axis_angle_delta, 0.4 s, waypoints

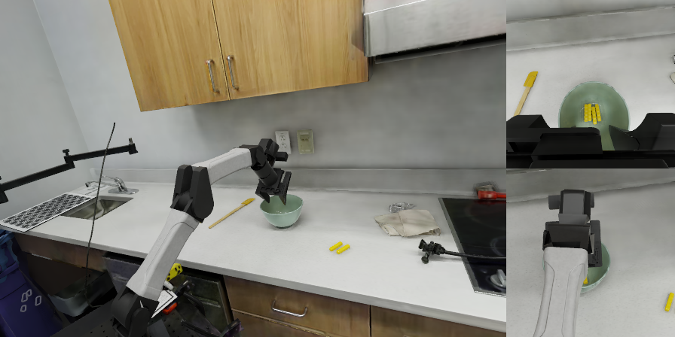R 565 175 111, 55 25 -80, 40 -91 0, 65. Camera 33 -554 558, 50 80 -32, 81 -57 -16

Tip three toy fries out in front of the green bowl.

position: 3.0 0.9 -3.3; rotation: 0.43 -0.89 0.12 3.7; gripper: 6.5
